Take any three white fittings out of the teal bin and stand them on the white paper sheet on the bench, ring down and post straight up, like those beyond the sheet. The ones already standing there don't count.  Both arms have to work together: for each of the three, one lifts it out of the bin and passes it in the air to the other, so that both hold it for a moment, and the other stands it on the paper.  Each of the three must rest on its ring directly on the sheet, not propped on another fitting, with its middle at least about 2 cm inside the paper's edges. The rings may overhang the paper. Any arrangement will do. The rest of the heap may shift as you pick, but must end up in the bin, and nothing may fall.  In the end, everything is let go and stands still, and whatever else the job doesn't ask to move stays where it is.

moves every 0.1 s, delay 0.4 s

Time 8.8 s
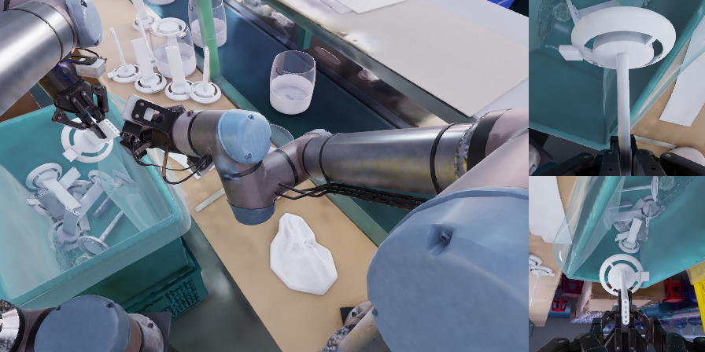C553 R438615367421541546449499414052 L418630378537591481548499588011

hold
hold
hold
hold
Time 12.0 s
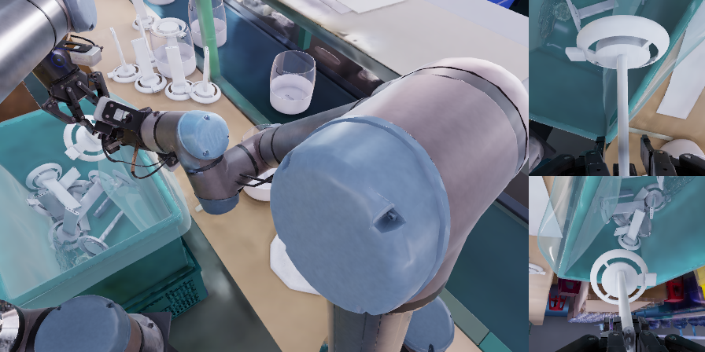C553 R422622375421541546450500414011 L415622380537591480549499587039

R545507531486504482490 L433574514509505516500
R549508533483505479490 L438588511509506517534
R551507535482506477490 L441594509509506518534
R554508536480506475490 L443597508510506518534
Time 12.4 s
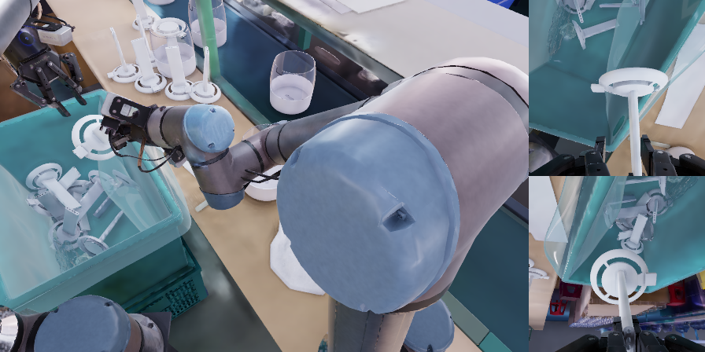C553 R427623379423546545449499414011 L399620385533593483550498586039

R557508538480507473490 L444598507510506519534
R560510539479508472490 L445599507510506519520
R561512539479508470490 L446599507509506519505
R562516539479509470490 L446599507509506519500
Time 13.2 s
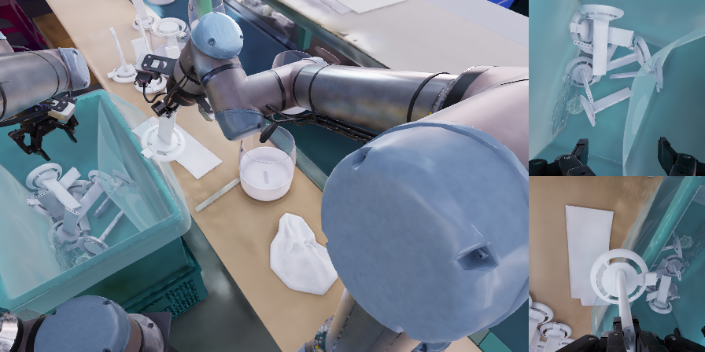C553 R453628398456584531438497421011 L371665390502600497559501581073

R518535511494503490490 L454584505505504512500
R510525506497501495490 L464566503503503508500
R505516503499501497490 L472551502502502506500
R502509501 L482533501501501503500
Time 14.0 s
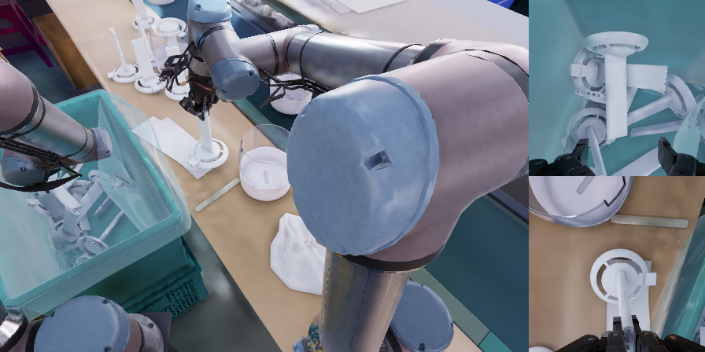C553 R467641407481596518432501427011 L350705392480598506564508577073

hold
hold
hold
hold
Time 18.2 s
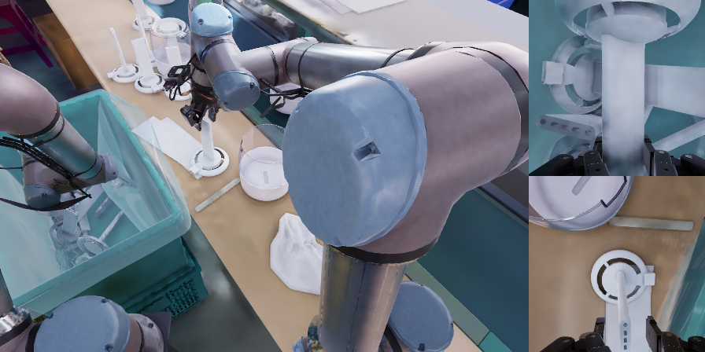C553 R468645406481597518431500427045 L341729396479598507562507578041

R447449509488510519507 L549424481520468484490
R442458511486511521507 L551428487521464481490
R439463513484511522507 L552429495522462479490
R437467515483512522500 L552430503521461477490
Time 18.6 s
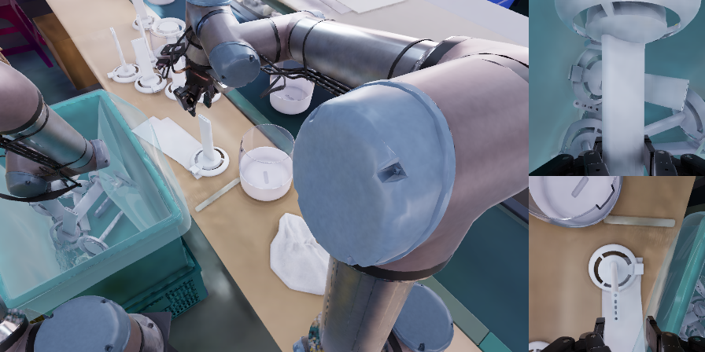C553 R463630406476596516430494429045 L347708393482598512553499585041

R436469516482511522500 L552430510521461475490
R435471517481511521500 L551430515519462473490
R435473517481511521500 L551430520518462471490
R437474517481510519500 L550431523517463470490
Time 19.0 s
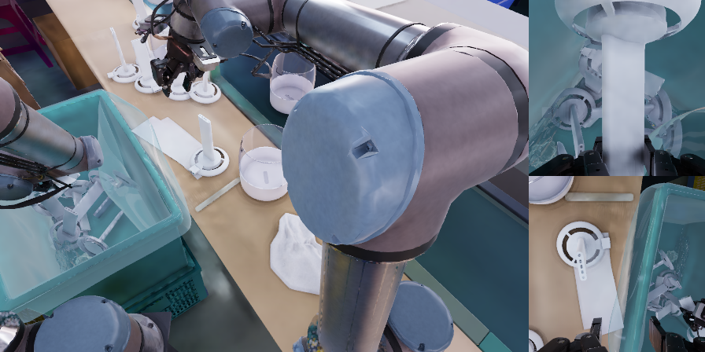C553 R449620409461592507427473437051 L359691390492596526524477594041

R438476516481509518500 L549431526516464468490
R444478514484507515500 L548431528515465467490
R449481512487505512500 L548431530513466465490
R460485510491504508500 L548431531512467463490
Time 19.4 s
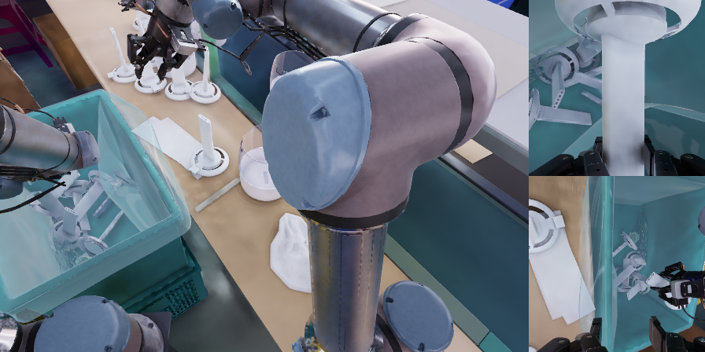C553 R433613412445584498428451450051 L371674394502592540486461591041

R469489507495502505500 L548431532511468462490
R480493505497501503500 L548430533510470462490
R488496503 L548429533508472462490
R493498501 L546432531506477468490
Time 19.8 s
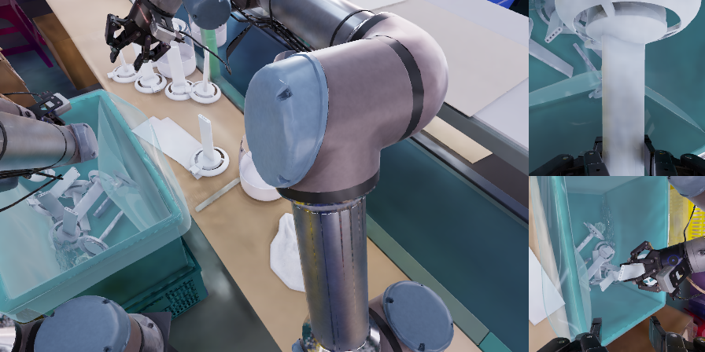C553 R420608416435576491432437461051 L382658401513584553449459576041

R496499500 L544435530505482474490
R498500500 L536447524503488482490
L529457519502493488490
L519471512502496493490
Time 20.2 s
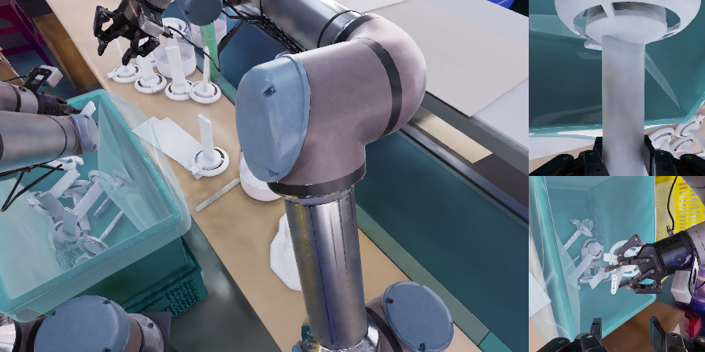C553 R415606417433574489434435464051 L394640410523572565420477555041

L512482507501498496490
L507490504
L504494502
L502496501
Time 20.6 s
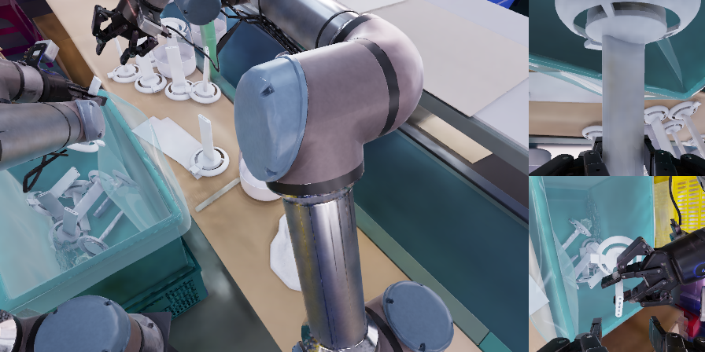C553 R415606417433574489434435464051 L401630415526568568413485548041

L502497501
L501498501
hold
hold
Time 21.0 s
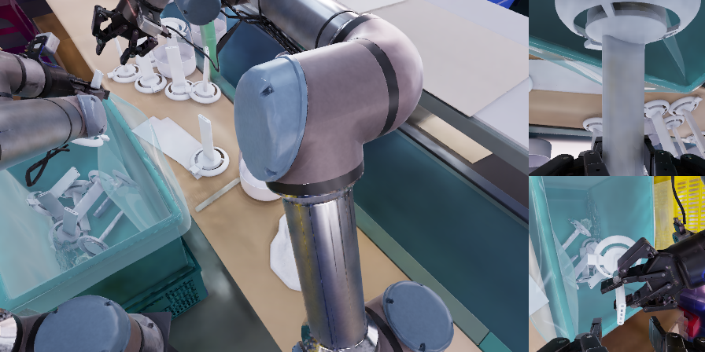C553 R415606417433574489434435464051 L402628415527568569413487547041

hold
hold
hold
R498501499
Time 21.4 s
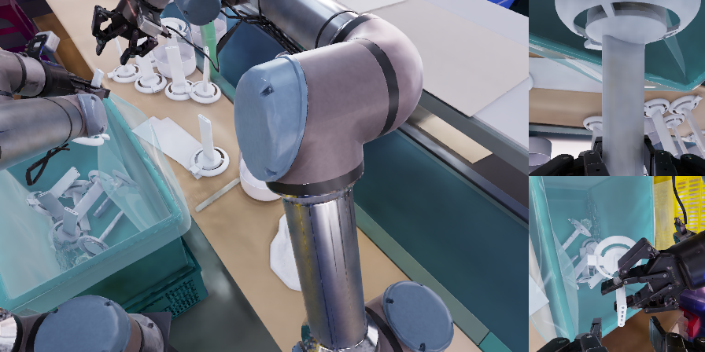C553 R415606417433574489433435464051 L403627416527567569413487547041

R496503498500501499500
R490510497500502499500
R484516495500503498500
R478524494499503498500
R473532494499503498500
R472532495499503498500
R473532496
R478526497500501499460
R483521497500501500460
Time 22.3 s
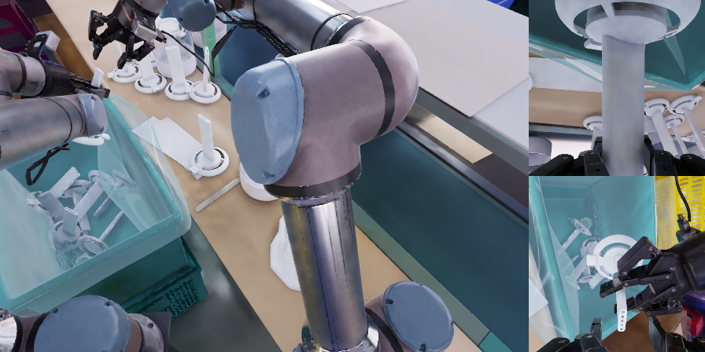C553 R411610416434575491432436465051 L403627416527567569413487547041

R488515498500500500460
R493510499
R496506499499500500462
R498504500499500500478
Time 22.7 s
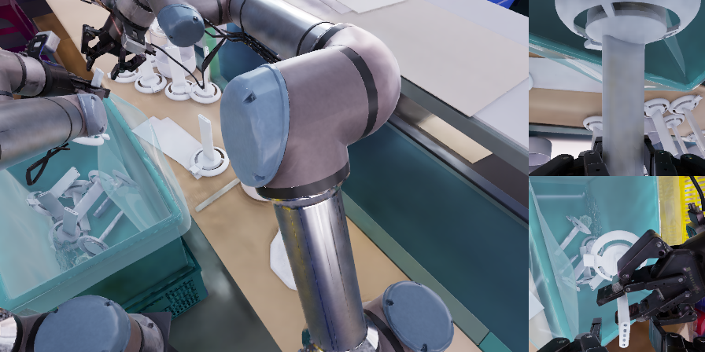C553 R405617415435575492431436466051 L403628416527567569413487547041

R498503500499500500488
R498502500499500500488
R499502500500500500489
R499502500
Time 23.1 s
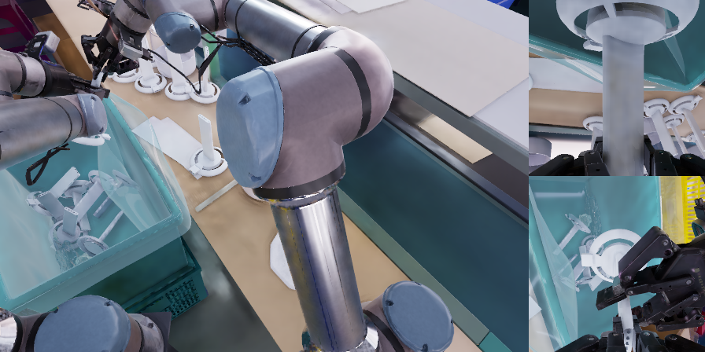C553 R404619415435575492431436466012 L403628416527567569413487547040

hold
hold
hold
L502499500
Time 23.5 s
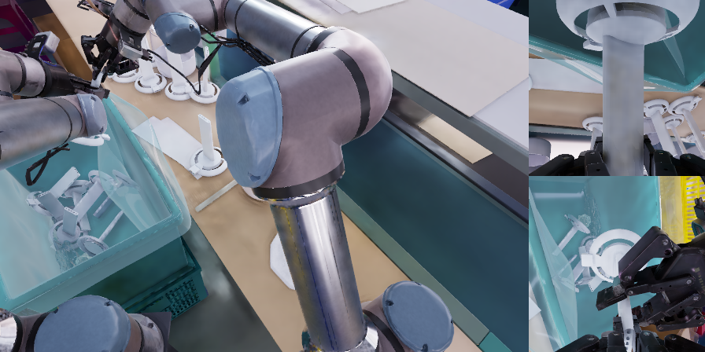C553 R403619415435575491431436467011 L402628416526568569413487547040

L502499500
L502499500
L502499500
L502499500500500500528
L502498500500500500528
L500494495500500500528
L498490491500501500528
L493478478500501500522
L487467466500500500508
R503495500 L478453449500499499500
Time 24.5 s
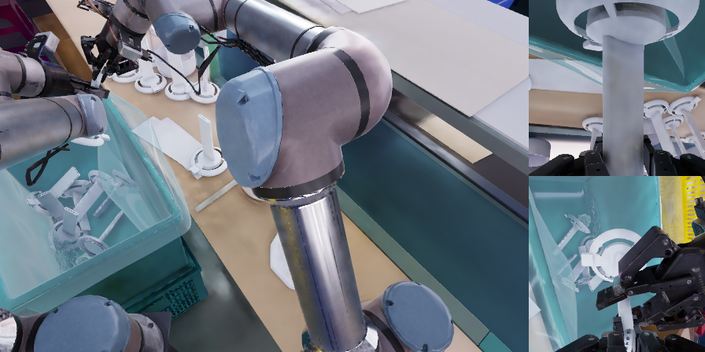C553 R403619415435575491431436467011 L402628416526567569413486547046

R506491500501500499490 L472443436499497498500
R513482501506498497490 L459458432495489492500
R520472502512496496490 L449476433491482488500
R534469505520493492490 L446504448487471482500
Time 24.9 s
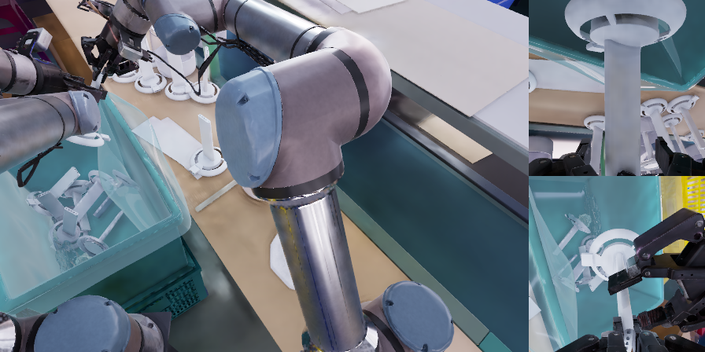C553 R403619415435575491431436467011 L400622410527567569413487547068

R545470507527490489490 L446528462484463477500
R554486508532488486490 L450545478482457474508
R560501509536486483490 L454558488481452472508
R561517509537485481490 L458564496482450471508
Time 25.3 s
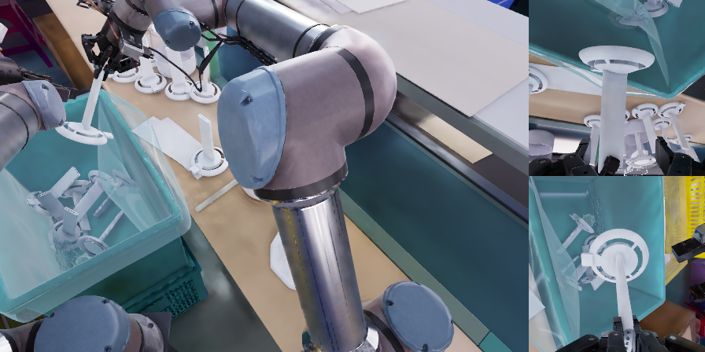C553 R406616415437577495430440461011 L390613394524569568408495538068

R560529509537484479490 L461567501483448471508
R558542508533485479490 L462569505485446472500
R556551506529486480490 L464570506486445473500
R545557505520490485490 L464570507488444474500
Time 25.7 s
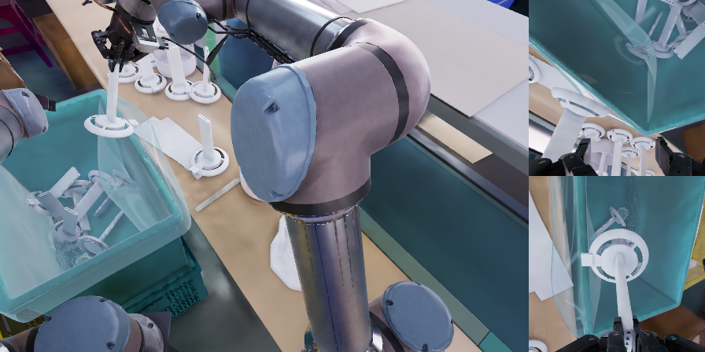C553 R419614417446584510429462441011 L378624389516575565402519502075

R535560503513493490490 L466570508489444475500
R523551502507496494490 L466570509491444475500
R514541502504498497490 L466570509493443476500
R508528501 L466570509494442477500
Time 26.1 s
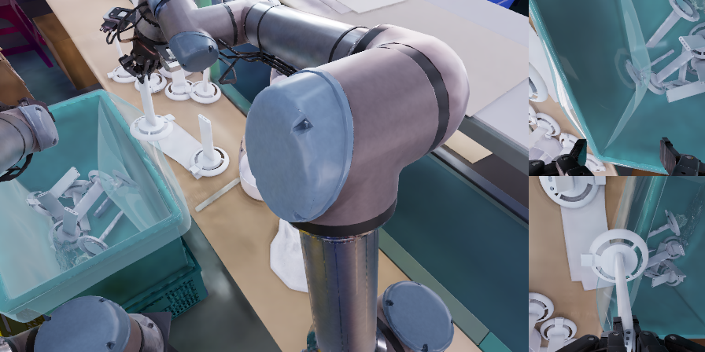C553 R433625419458587528433492426011 L369641390506580560419538456076

R504518501 L466570508496442478500
R502509501 L466570508497441479500
R502504501 L466570508499441480500
R501502501 L466569509501441481500
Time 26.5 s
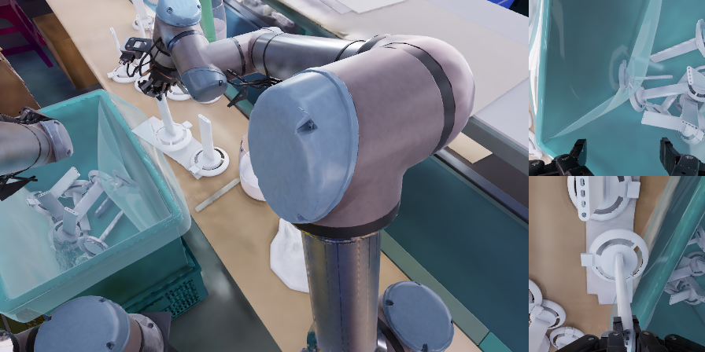C553 R438637419461587532436499423011 L361657392496584554457547423076

L466569509502440483500
L465571510503442484500
L464573510504443485500
L465572510504453488500
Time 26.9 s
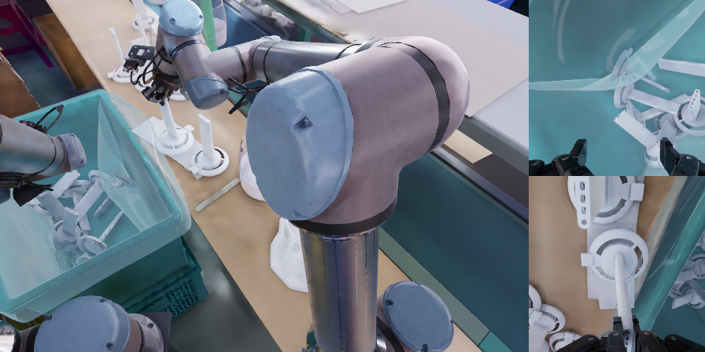C553 R438639419461587532436500423011 L352674394486587547507548413076

L466570510504461491500
L473558508503473494500
L477546505502482497500
L485531503501489498500
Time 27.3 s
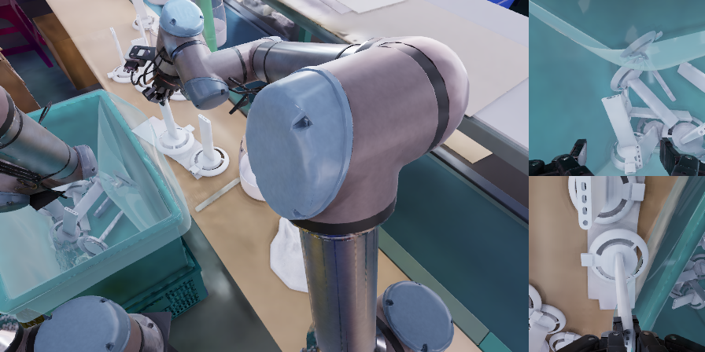C553 R438639420462587532436500423011 L344691396476589540553546429076

L491518502501494499500
L495510501501497500500
L497505501
L498502501
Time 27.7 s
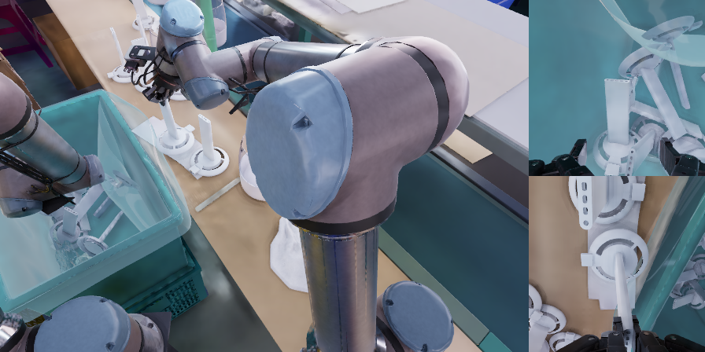C553 R438639420462587532436500423011 L338705398472589536569545443076

hold
hold
hold
hold
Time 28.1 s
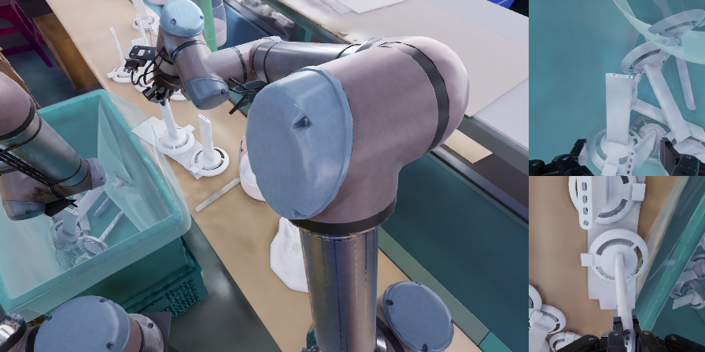C553 R438639420462587532436500423011 L336707398471589536571545445076

hold
R500504499499500501490 L501503503
R499509499 L503507507
R499516498 L505518517
R500523499 L507527527502499500500
R500522499 L503542537
R500521499 L499555543503499501500
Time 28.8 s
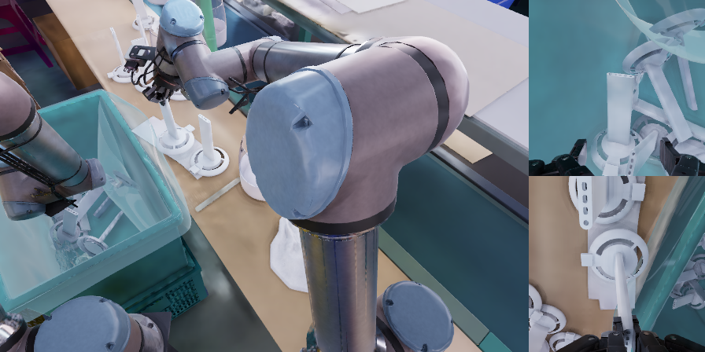C553 R438639419461587532436500423011 L336708398471589536571545446076

R500515500 L494559540503499501500
R500510500 L490559535
R500506500500500501534 L490549527
R500503500500500501534 L491538520
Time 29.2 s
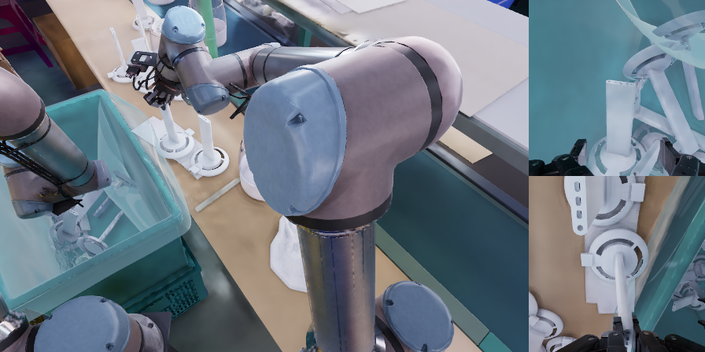C553 R438644419461587531436499423011 L337715405471588537571546447076

R500502500500500501534 L494525512500500500460
R501501500500500500534 L497515507500500500460
R501501500500500500524 L498508503500500500460
R501501500500500500508 L499504501
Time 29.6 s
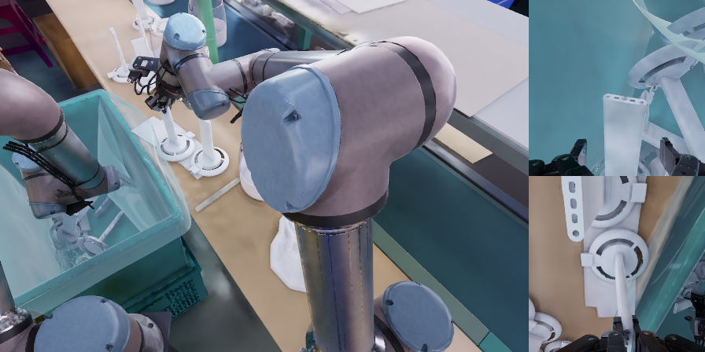C553 R438646419461586531436499423011 L334728413470587539571548448076

L500502501500500500460
L500501500500500500460
L500501500500500500460
L501501500500500500460
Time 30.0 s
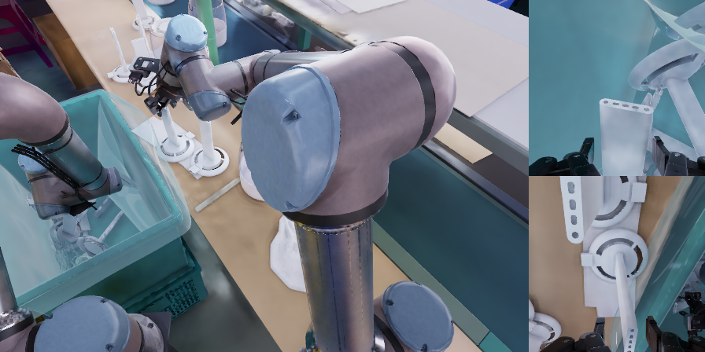C553 R438646419460586531436498423045 L333732415470587539571548448048

L501501500500500500460
hold
hold
hold
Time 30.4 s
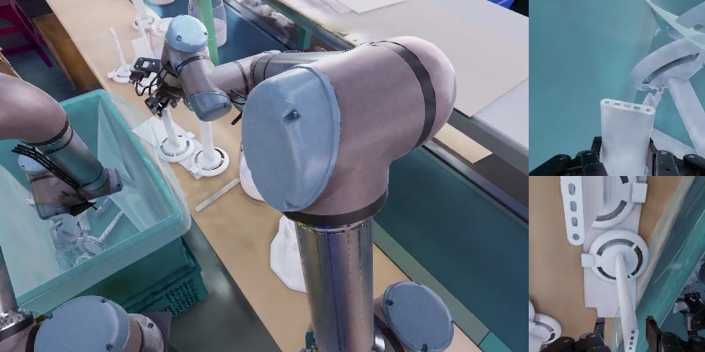C553 R438646419460586531436498423045 L333732415469587539571548448045

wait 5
R502494498 L501494499
R504489496 L501488499
R511474490 L501472499
R517460485 L500456501
R518447478502491499500 L502432501
R517438473505482499500 L504414500
R511440471509467499500 L515402497499503500490
R505445472513455499500 L525395494499505500490
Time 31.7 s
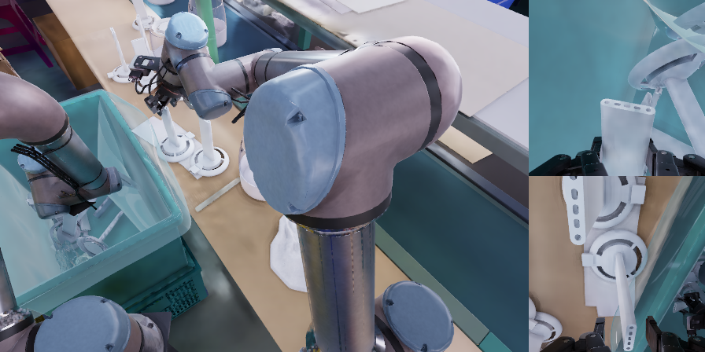C553 R440643418460586531436498423045 L334729415470587538571548448045

R498451473518446500491 L537399491496514499490
R493456474521441501491 L545404489494522498490
R488459474525438503491 L552413487492530497490
R485461475527438505490 L556419486491536497490
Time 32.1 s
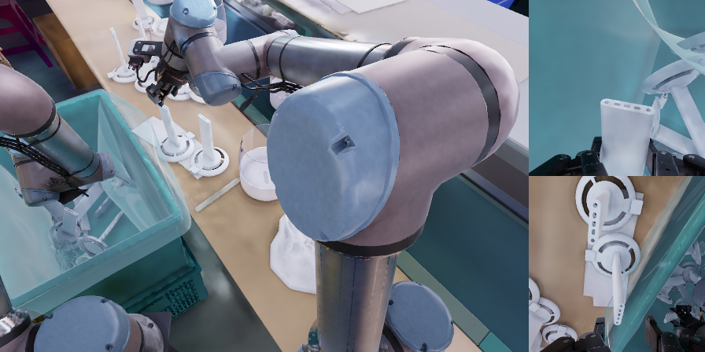C553 R443627411454585527456504410045 L336705414470588538570547447045

R482462475529439507500 L560424484492540497490
R480464475531439509500 L563428483493542496490
R476468475533441511500 L566431482495543496490
R473471475535442513500 L567433482496543496490
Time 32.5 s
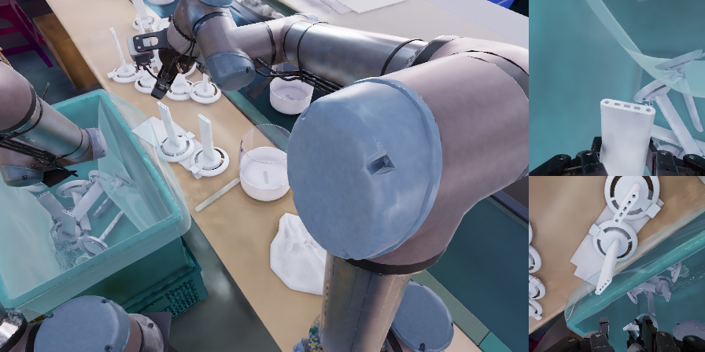C553 R441619406443581517498519402036 L346686412479590538560543432045

R469480477536444515500 L568434482498543496490
R465488479537446516500 L569435482499543495490
R464501484534453516500 L569435482501544495490
R465509487531460515500 L569434483503544495490
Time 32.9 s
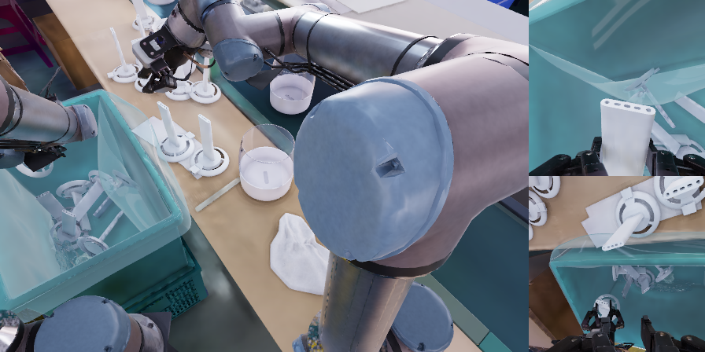C553 R436611400432573504542544421035 L361670408495593537534536413045

R469513491523471512500 L569434482504543495490
R474514493517480509500 L569433482505541495490
R481511496510488506500 L565437483505534495490
R488507497506493503500 L561441484505528496490
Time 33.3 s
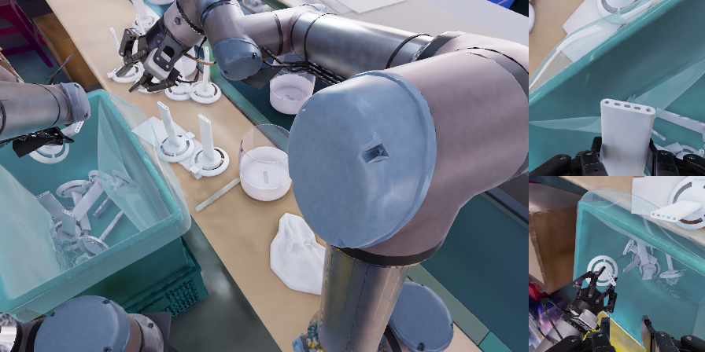C553 R428608395423564493561569461035 L378655404512593534502534406045

R493504498503496502500 L549452487504519497490
R496502499 L538462490503513498490
R498501500 L525474494503507499490
L515484497502504499490
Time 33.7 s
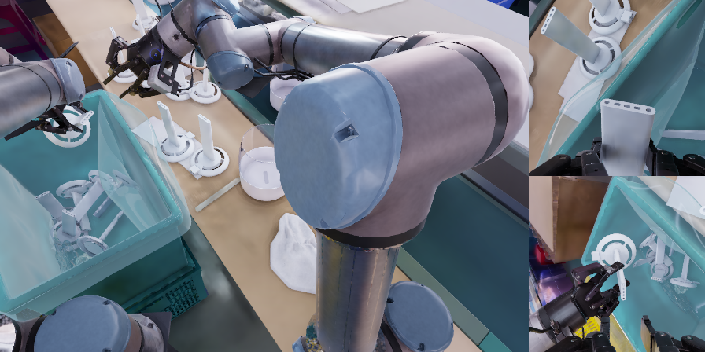C553 R422611393420559488560577481035 L396639399528591531472538412045

L508490499
L504494500
L502496500
L501496500
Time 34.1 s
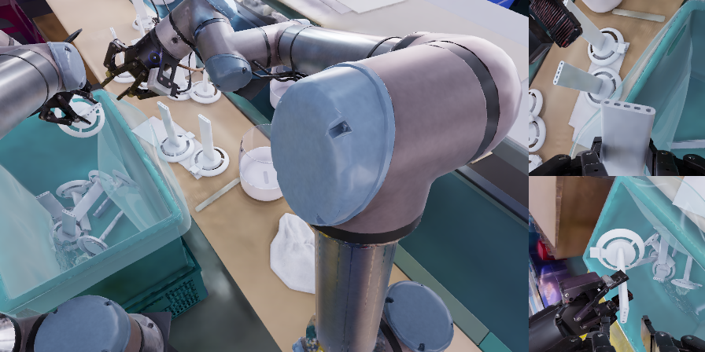C553 R421612393420559488560578483035 L402632398531590530466540415045

L501497500
L500498500
hold
hold
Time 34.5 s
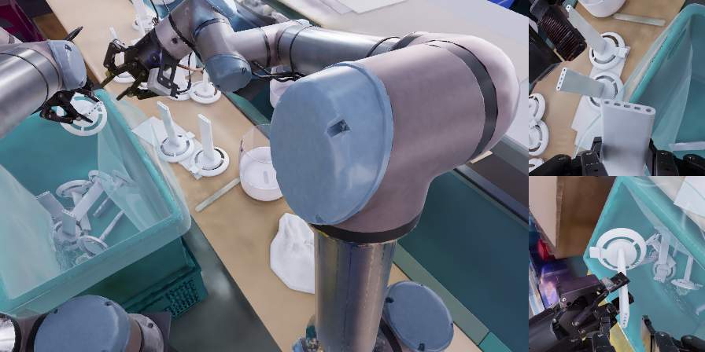C553 R421612393420559488560578483035 L403631397532590530465541415045

hold
hold
R498502499
R496504498
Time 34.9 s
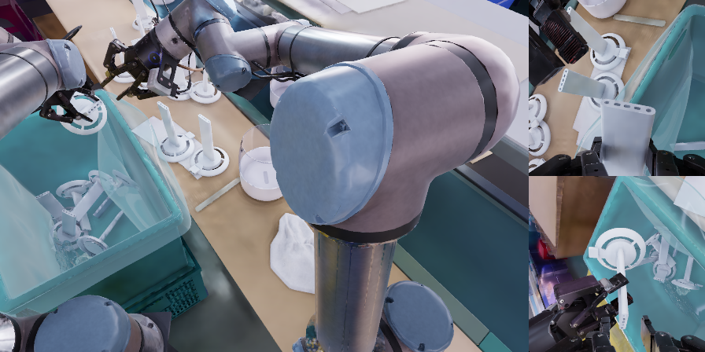C553 R421612393420559488560578483035 L404631397532590531465541416045

R489510496498502500500
R483516494497503500500
R474522493497504501500
R468527493497503501500
R467527493498502501500
R468526494
R473520496
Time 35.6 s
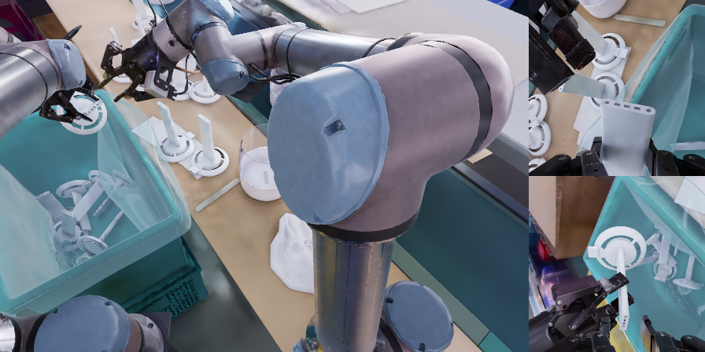C553 R418614392420558488559578481035 L403631398532590531465541416045

R479516497
R486510498
R491507499
R495504499500500500465
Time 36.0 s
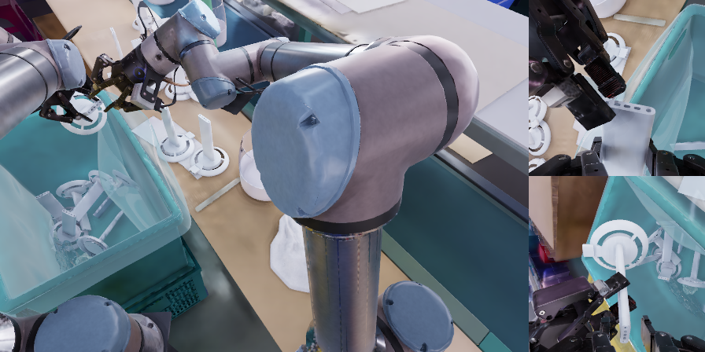C553 R410620391419557488558578478035 L403631398532590531465541416045

R497502500500500500465
R499501500500500500465
hold
R500501500500500500479
